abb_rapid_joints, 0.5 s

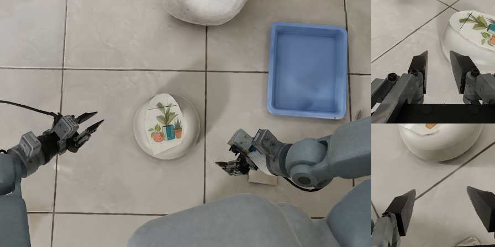R joints -10 27 -96 112 68 2 20, 242 -137 118, 32 46 -82, 64 -75 -17, 63. L joints 67 -60 -24 -79 -1 -1 60, 420 149 153, 34 -77 -54, -91 -41 2, 26. Camera 96 12 1440, 19 -6 -98, -29 -96 0
T_ROB_R: MoveAbsJ [-9.7,27.4,-95.7,112.1,68.0,1.7,20.3], vmax, fine, tool0;
T_ROB_R: g_MoveTo 62.5;
T_ROB_L: MoveAbsJ [66.7,-60.0,-23.6,-79.4,-1.0,-1.1,60.2], vmax, fine, tool0;
T_ROB_L: g_MoveTo 25.9;

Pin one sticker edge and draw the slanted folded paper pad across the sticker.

T_ROB_R: MoveAbsJ [-16.2,22.5,-98.4,99.5,49.1,20.1,8.1], vmax, fine, tool0;
T_ROB_R: g_MoveTo 77.8;
T_ROB_L: MoveAbsJ [60.6,-61.4,-16.1,-73.3,1.9,-8.8,66.7], vmax, fine, tool0;
T_ROB_L: g_MoveTo 1.8;
